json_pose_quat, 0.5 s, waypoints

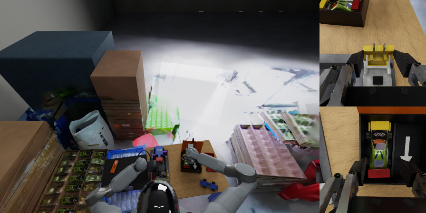R 511 -246 164, 28 -3 -96, -8 -100 1, 56. L 397 -57 151, 2 -71 -71, -100 -3 0, 56. Camera -68 -8 1436, 71 1 -71, 1 -100 0
{"right": {"position": [0.511, -0.246, 0.164], "rotation": [0.011, 0.989, -0.040, 0.142], "gripper": 0.056}, "left": {"position": [0.397, -0.057, 0.151], "rotation": [0.266, 0.664, -0.642, 0.275], "gripper": 0.056}}

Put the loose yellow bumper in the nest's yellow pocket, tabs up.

{"left": {"position": [0.399, -0.055, 0.131], "rotation": [0.258, 0.666, -0.645, 0.271], "gripper": 0.045}}
